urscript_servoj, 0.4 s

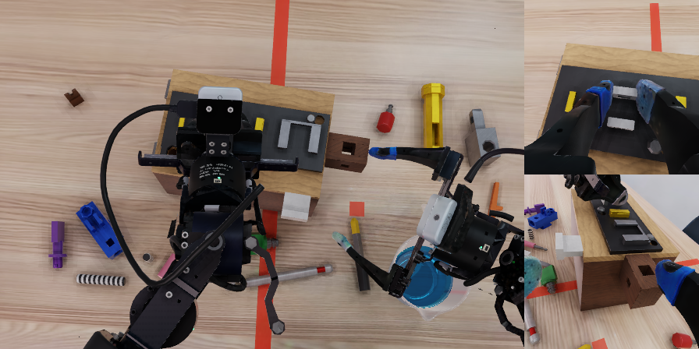R joints 10 40 -37 61 -5 37 52, 279 -93 146, 39 91 -14, 92 -37 15, 95. L joints -6 -2 32 89 1 33 37, 365 60 144, 84 6 -54, 3 -100 -6, 21. Camera 128 1 819, 24 1 -97, 6 -100 0
servoj([0.1804, 0.7029, -0.6406, 1.0723, -0.0817, 0.6388, 0.9052]) # right
rq_move(1) # right
servoj([-0.1123, -0.0322, 0.5558, 1.5457, 0.0116, 0.5742, 0.6420]) # left
rq_move(200) # left

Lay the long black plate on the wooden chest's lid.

servoj([-0.1127, -0.0353, 0.5549, 1.5484, 0.0043, 0.5579, 0.6455]) # left
rq_move(159) # left
